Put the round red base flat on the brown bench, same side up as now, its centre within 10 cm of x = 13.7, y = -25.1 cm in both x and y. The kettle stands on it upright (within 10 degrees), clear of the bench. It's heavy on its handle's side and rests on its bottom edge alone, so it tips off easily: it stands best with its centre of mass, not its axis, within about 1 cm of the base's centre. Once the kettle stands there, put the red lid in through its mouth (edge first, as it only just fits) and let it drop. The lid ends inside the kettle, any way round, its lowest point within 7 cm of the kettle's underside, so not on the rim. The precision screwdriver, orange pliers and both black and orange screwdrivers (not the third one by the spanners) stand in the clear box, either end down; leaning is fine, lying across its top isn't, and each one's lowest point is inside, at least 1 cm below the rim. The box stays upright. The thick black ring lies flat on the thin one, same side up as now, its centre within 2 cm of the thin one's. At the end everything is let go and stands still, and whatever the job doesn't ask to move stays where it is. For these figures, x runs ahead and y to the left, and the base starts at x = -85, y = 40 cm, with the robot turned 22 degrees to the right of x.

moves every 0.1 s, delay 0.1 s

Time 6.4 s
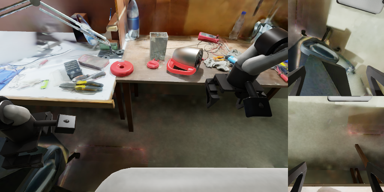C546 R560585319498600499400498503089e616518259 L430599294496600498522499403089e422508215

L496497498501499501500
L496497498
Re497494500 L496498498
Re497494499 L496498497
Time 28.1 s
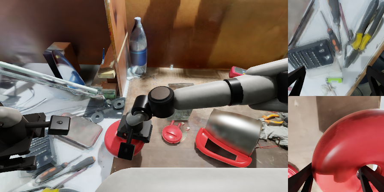C546 R494624313500600500402500522065e581544302 L429596290495600499526500403089e427508209

R507484502499504500490
R507484501499504501490
R507484500499503501490
R507485501500503500490
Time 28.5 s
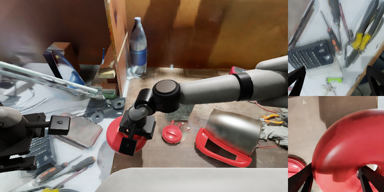C546 R497618314500600499404500526065e584541301 L429596290495600499526500403089e427508209

R506485501500503500490
R506485501499503501490
R508485502499503501490e507484496
R510486503500504500490e507482496
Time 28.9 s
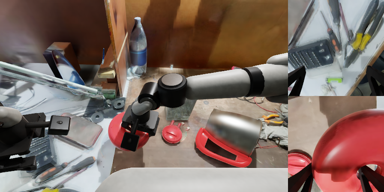C546 R500613315500600499405500530065e587537300 L429596290495600499526500403089e427508209

R508485503501503501490
R506486501500503501490
R507487501499503501490
R507485503500503501490
